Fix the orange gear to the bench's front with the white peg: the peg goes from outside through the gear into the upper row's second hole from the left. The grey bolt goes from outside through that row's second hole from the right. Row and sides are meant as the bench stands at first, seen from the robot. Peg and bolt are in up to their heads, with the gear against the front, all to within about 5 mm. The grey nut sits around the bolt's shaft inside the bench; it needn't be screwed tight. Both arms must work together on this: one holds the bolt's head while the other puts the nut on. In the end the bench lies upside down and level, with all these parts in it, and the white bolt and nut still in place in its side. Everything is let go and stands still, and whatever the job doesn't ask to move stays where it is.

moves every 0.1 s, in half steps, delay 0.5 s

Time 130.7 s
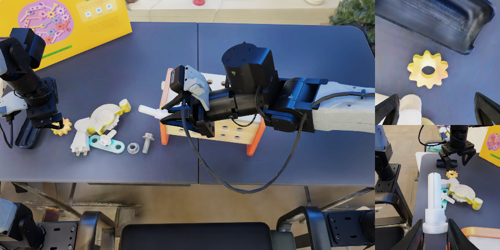C562 R491615314408540504504499600025 L416656338501600506466495594078

L498546479489498500500
L500544478487498501500
L499542477487498501500
L499538477489498500500
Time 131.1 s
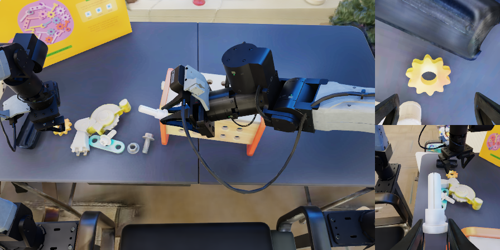C562 R491615314408540504504499600025 L416659337501600505466495594078

L499536477489498500500
L499534477489498500500
L500532478489498500500
L500532478489498500500
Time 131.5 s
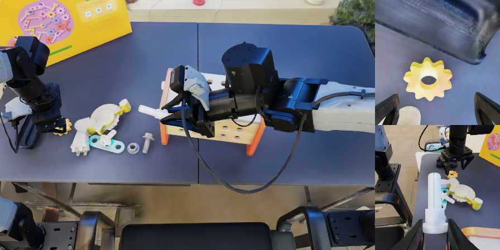C562 R491615314408540504504499600025 L416661338501600505466495594078

L500530478489498500500
L499524481490498502500
L500512489
L498506496
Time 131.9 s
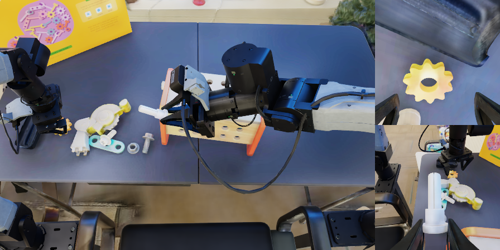C562 R491615314408540504504499600025 L416661337501600505466495594078

hold
hold
hold
hold
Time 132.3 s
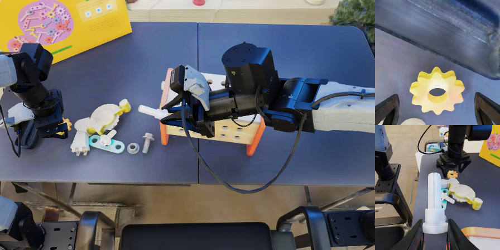C562 R491615314408540504504499600025 L416665335501600501465499594078

L500482500
L500464500
L500442504
L502420521510500498500
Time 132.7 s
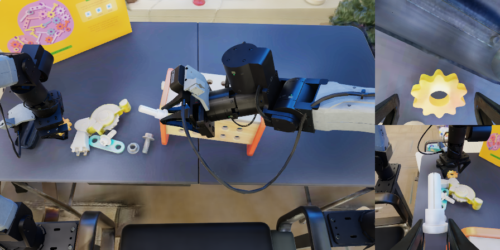C562 R491615314408540504504499600025 L415665335500600500465500594078

L502420530514500498500
L502428530517502499500
L503450523514502498500
L501462519513502499500
